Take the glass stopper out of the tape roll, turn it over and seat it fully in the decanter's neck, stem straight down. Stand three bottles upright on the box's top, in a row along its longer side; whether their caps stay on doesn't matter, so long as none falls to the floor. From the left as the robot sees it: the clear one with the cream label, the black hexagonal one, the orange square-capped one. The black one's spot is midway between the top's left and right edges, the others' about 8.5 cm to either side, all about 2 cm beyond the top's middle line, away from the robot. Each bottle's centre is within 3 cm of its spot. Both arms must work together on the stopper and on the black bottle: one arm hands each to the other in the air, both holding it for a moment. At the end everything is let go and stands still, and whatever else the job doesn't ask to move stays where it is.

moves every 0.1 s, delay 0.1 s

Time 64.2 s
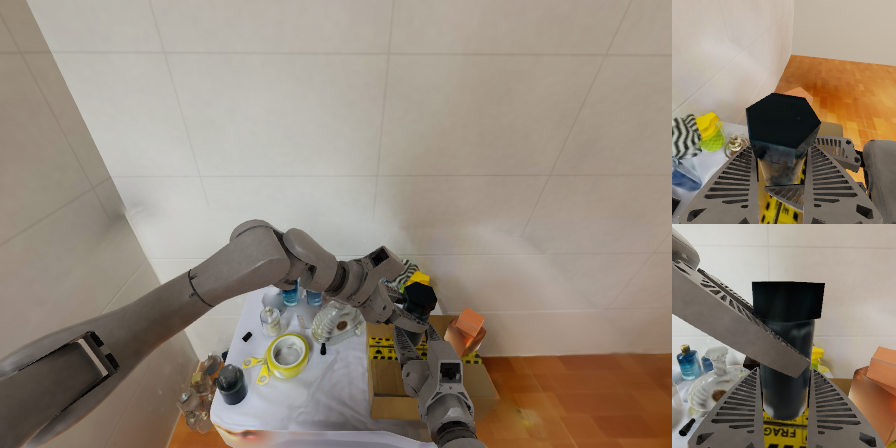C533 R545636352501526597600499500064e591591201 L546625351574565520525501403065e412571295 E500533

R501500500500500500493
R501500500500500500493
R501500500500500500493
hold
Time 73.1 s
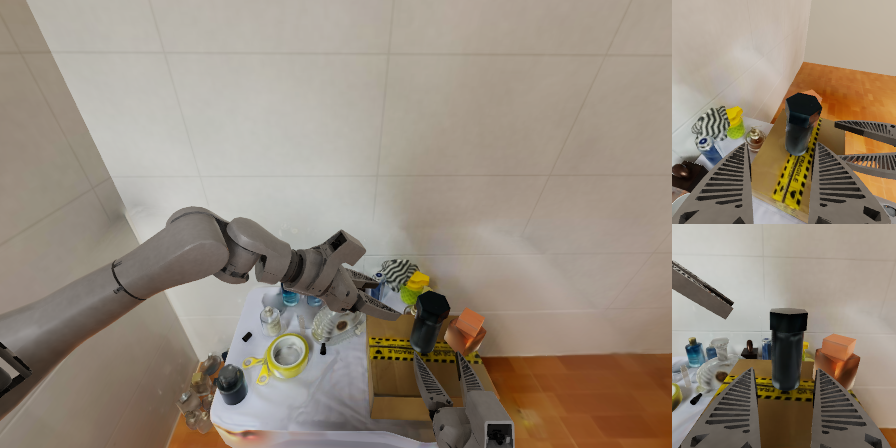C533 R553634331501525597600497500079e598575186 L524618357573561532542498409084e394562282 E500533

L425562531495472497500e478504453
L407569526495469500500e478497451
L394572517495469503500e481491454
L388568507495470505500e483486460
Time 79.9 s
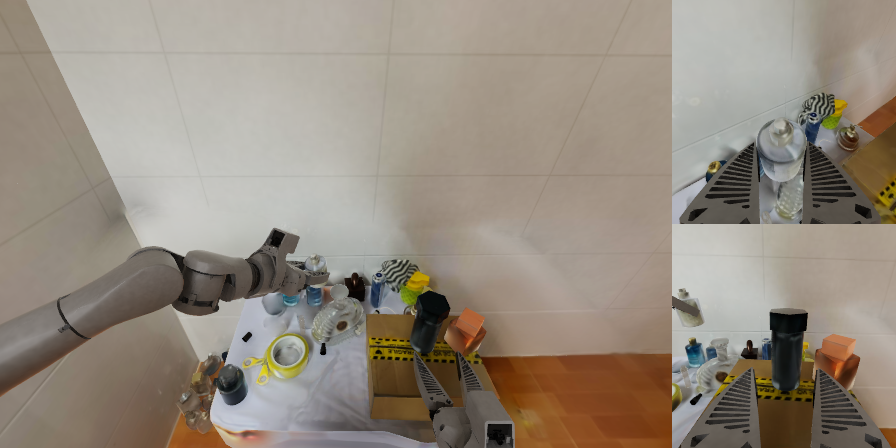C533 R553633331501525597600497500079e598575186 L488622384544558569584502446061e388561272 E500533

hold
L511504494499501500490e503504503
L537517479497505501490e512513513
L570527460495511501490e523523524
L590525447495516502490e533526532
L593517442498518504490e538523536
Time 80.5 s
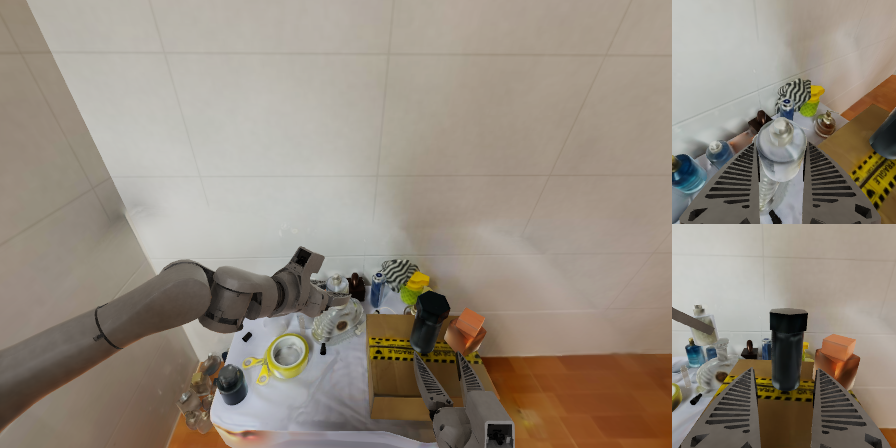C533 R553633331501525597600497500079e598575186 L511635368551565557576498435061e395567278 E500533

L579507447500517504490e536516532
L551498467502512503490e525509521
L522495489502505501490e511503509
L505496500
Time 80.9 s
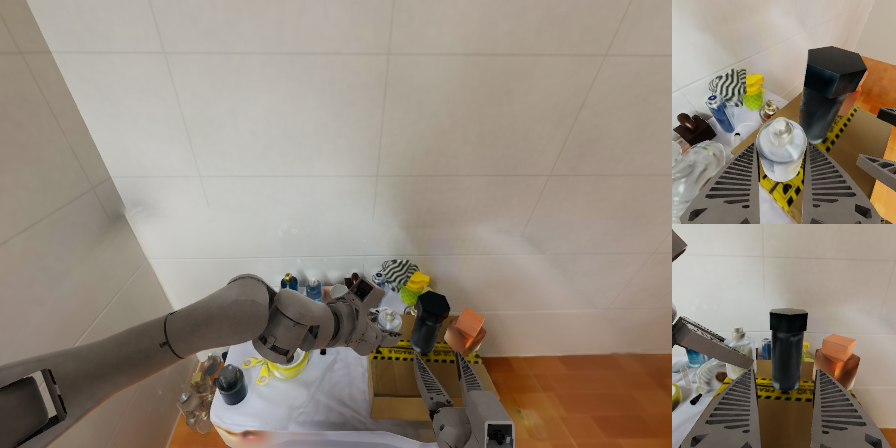C533 R553633331501525597600497500079e598575186 L533638352557567548564501423061e405572287 E500533

L501498501
hold
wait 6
L499505500
L498512500
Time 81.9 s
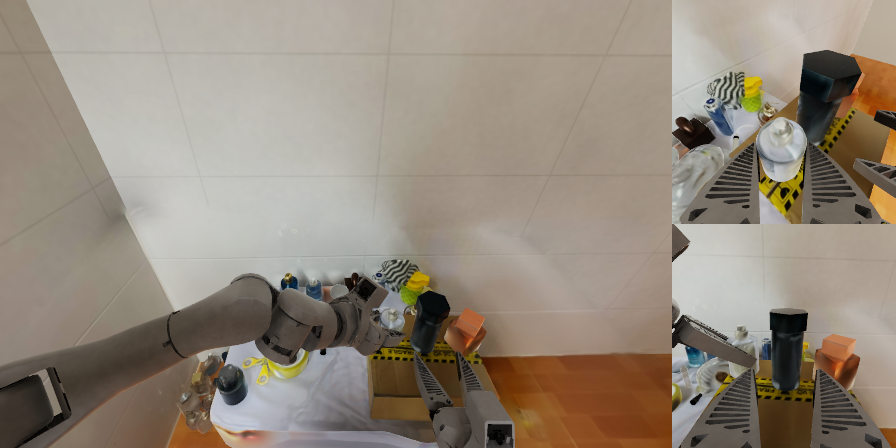C533 R553633331501525597600497500079e598575186 L533637352557566549564502423061e405573288 E500533

L498516498
L497512498
L498507499
L498506500
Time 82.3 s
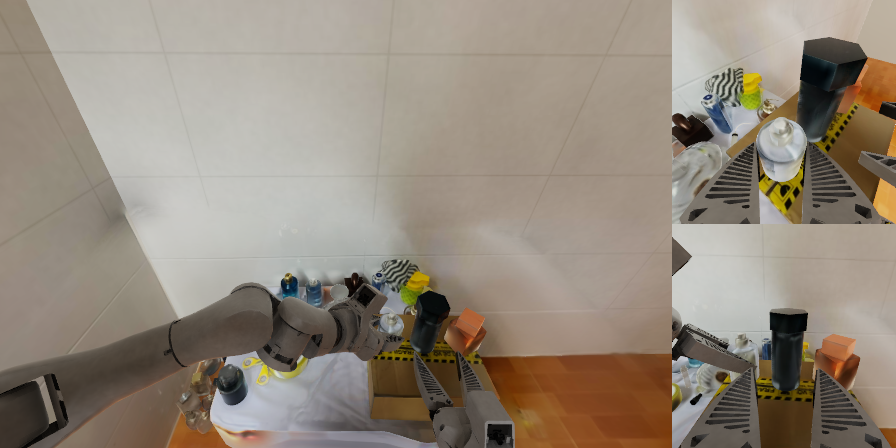C533 R553633331501525597600497500079e598575186 L533641352557566548563502423061e405574287 E500533

L499507499
L499507499
L499504499499500499518
L499502499499500499518
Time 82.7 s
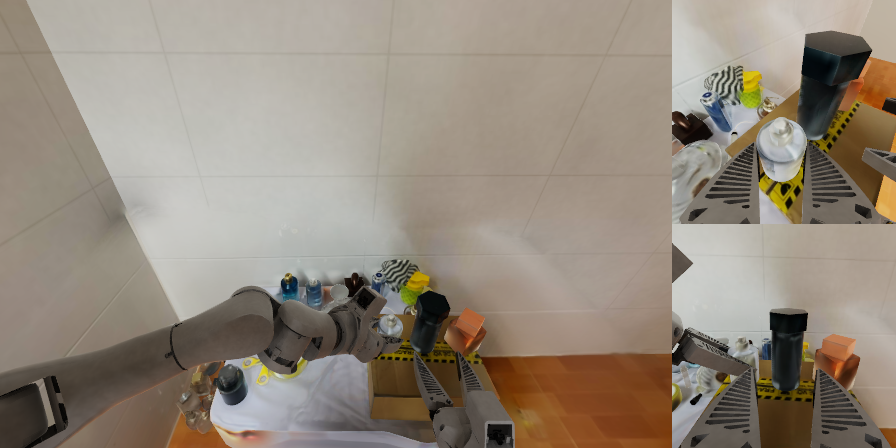C533 R553633331501525597600497500079e598575186 L533643352557566548563501423064e405574287 E500533

L497502500500500500513
L498503500
L499503499
L499502499
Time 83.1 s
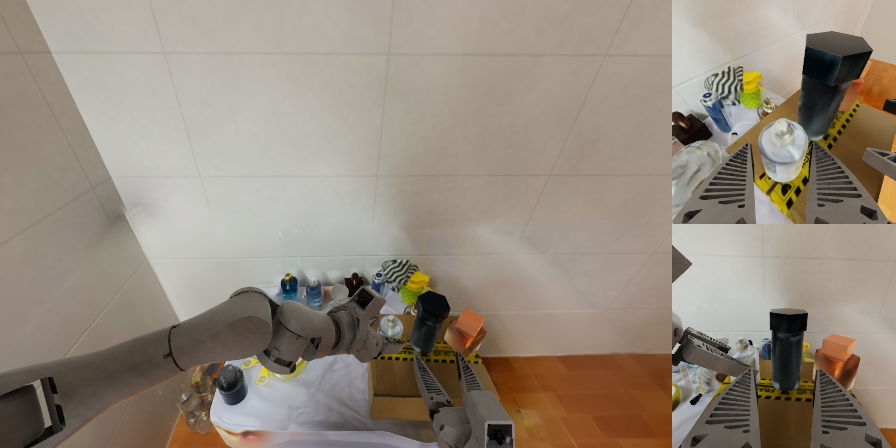C533 R553633331501525597600497500079e598575186 L533643352557566548563502423076e405574286 E500533

hold
L496497497
L493492494
L491489492
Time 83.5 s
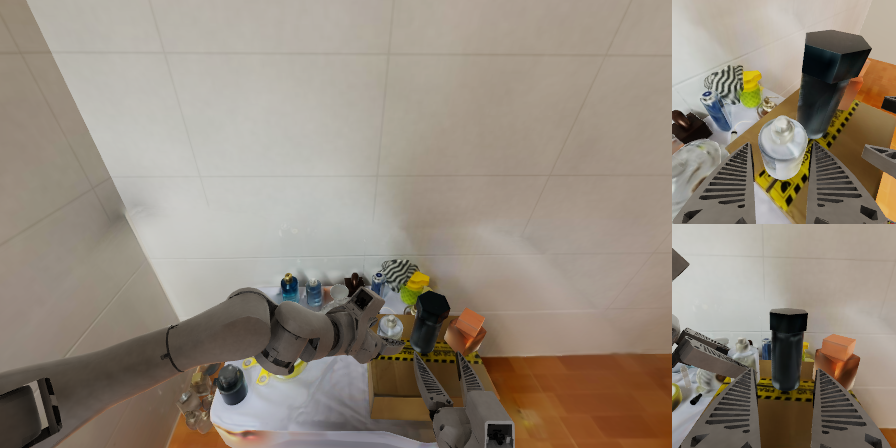C533 R553633331501525597600497500079e598575186 L532641351558566548563501423076e403573285 E500533

L490491492
L490491492
L490491492
L492493493
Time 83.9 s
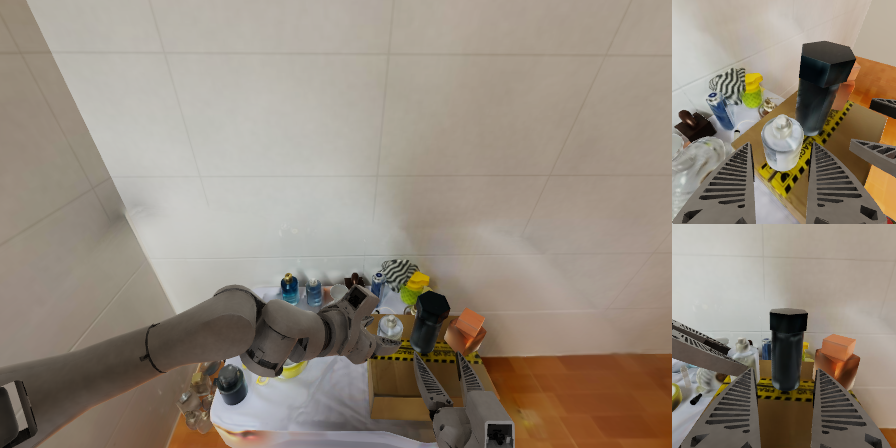C533 R553633331501525597600497500079e598575186 L528637348558566548563501423076e400570283 E500533

L492493493500500501506
L491491493500500501506
L490491492
L490491492
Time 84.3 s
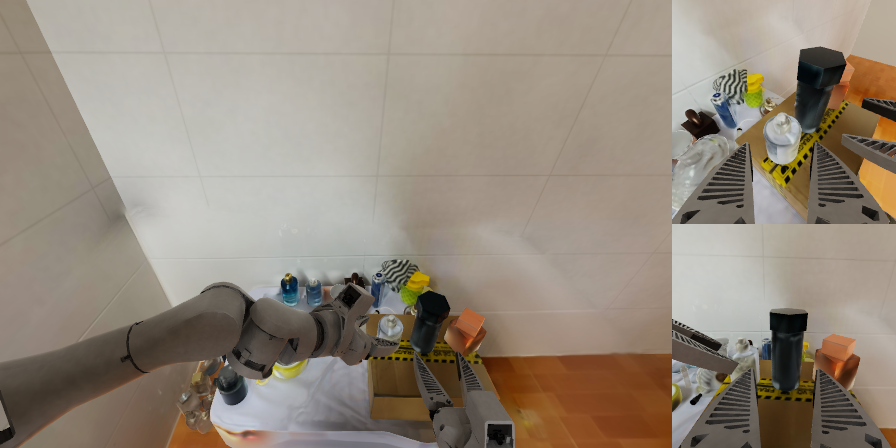C533 R553633331501525597600497500079e598575186 L525634346557566548563502423080e397568282 E500533

L490491492
L492493494
L496497496
L499499498
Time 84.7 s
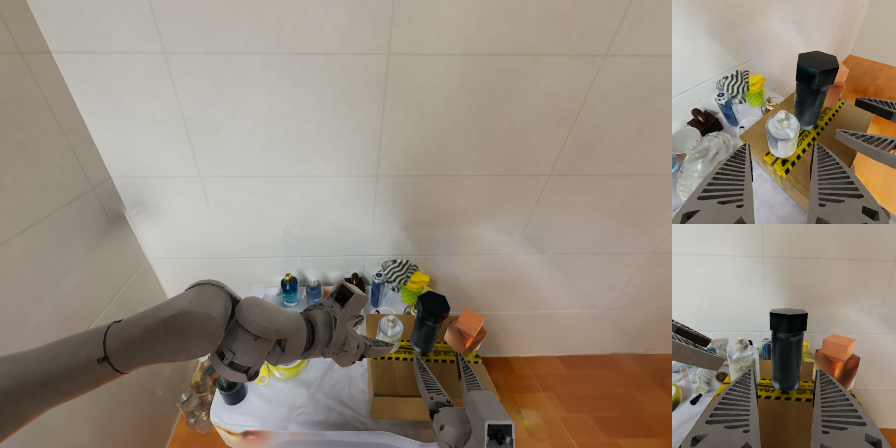C533 R553633331501525597600497500079e598575186 L523632344557566548563502423080e394565280 E500533

hold
hold
hold
hold
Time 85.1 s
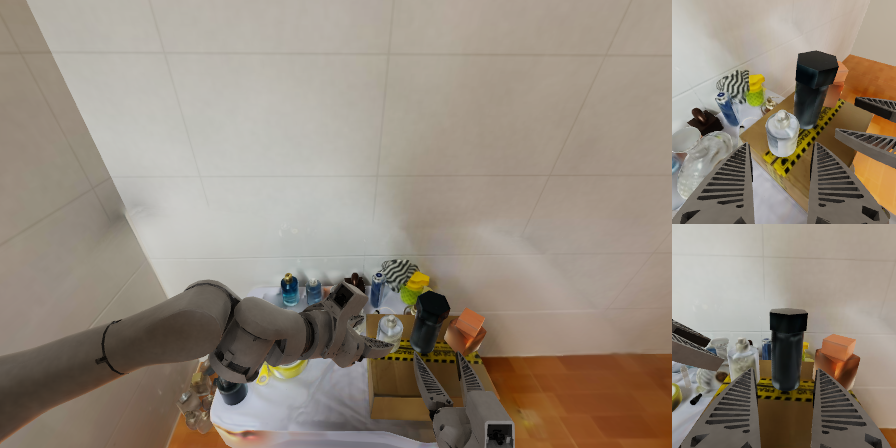C533 R553633331501525597600497500079e598575186 L523631344557566548563502423080e394565280 E500533

hold
hold
hold
hold
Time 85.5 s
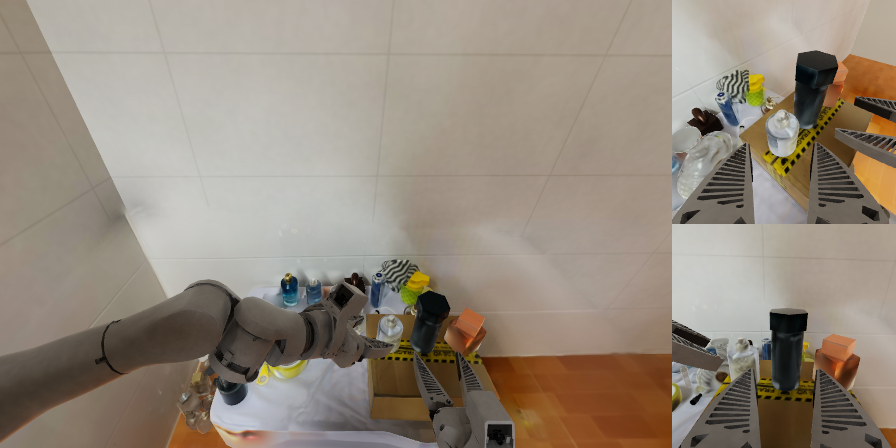C533 R553633331501525597600497500079e598575186 L523631344557566548563502423080e394565280 E500533

hold
hold
hold
hold
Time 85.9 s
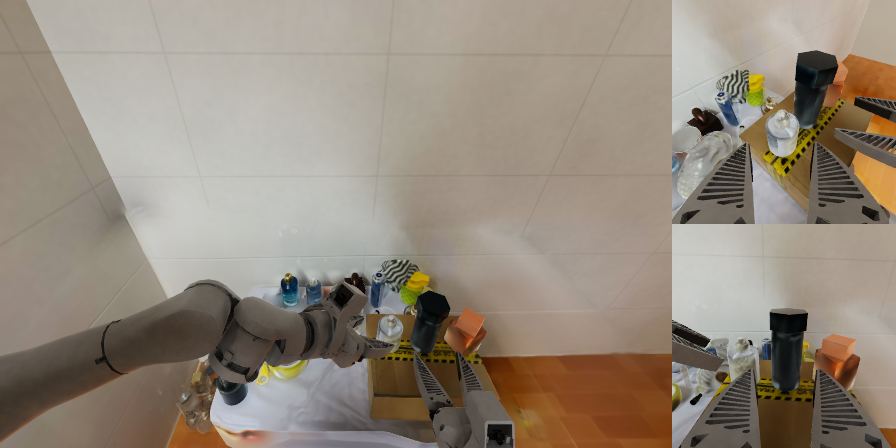C533 R553633331501525597600497500079e598575186 L523631344557566548563502423080e394565280 E500533

done
